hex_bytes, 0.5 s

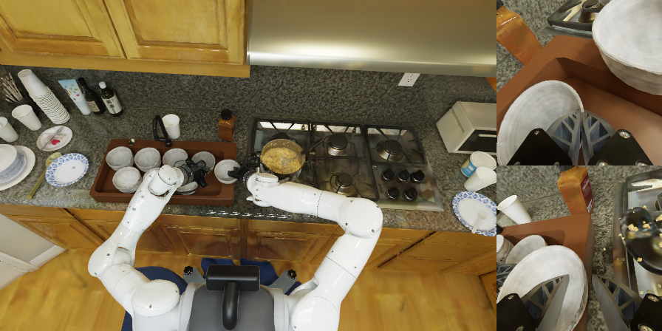R -20 984 651, -32 64 70, 94 32 14, 25. L -157 1050 692, 46 65 61, 57 31 -76, 2. Camera 1113, 2 83 56, 100 -2 0

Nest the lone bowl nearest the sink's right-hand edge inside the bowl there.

8DC7115FE86E8427BAAFB9EE72F6057FA803809FFF
